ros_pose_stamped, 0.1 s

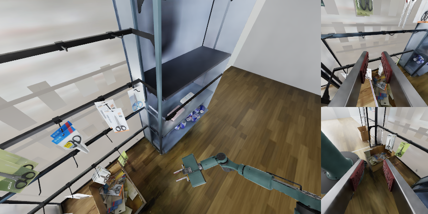R 444 -98 621, -23 85 -48, 96 26 0, 30. L 220 478 730, 90 38 -22, 40 -92 1, 20. Base. Camera 303 0 1383, 68 0 -73, 0 -100 0
right_pose: {position: {x: 0.4440, y: -0.0978, z: 0.6208}, orientation: {x: -0.522, y: -0.682, z: -0.310, w: 0.407}}
right_gripper: {position: 0.0303}
left_pose: {position: {x: 0.2198, y: 0.4775, z: 0.7305}, orientation: {x: -0.765, y: -0.161, z: -0.611, w: 0.123}}
left_gripper: {position: 0.0198}
base: {forward: 0.0000, left: 0.0000, turn_left: 0.000}

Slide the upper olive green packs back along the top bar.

right_pose: {position: {x: 0.4439, y: -0.0977, z: 0.6207}, orientation: {x: -0.522, y: -0.682, z: -0.310, w: 0.408}}
right_gripper: {position: 0.0300}
left_pose: {position: {x: 0.2190, y: 0.4767, z: 0.7296}, orientation: {x: -0.765, y: -0.162, z: -0.610, w: 0.125}}
left_gripper: {position: 0.0196}
